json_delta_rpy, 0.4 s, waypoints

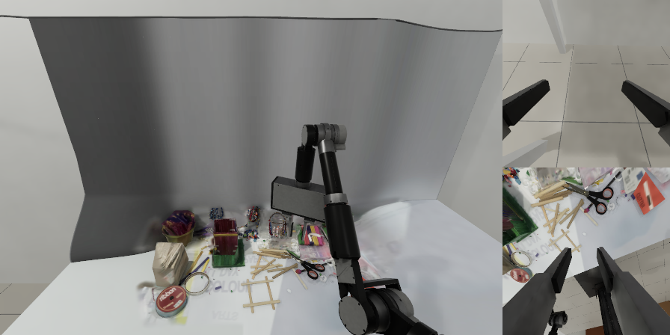R 626 -128 220, 2 0 -100, -43 -90 -1, 29. L 654 411 -385, 75 0 -66, 0 -100 1, 82. Base. Head 0 23. Camera 129 1 645, 92 0 -40, 0 -100 0

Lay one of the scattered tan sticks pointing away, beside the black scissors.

{"right": {"position": {"x": 0.5, "y": -0.7, "z": 0.2}, "rotation": {"roll": 0.0, "pitch": -0.3, "yaw": -0.2}}, "left": {"position": {"x": -0.1, "y": 0.1, "z": 0.0}, "rotation": {"roll": 0.4, "pitch": 0.0, "yaw": -0.4}}, "base": {"forward": 19.9, "left": 4.8, "turn_left": 0.0}}
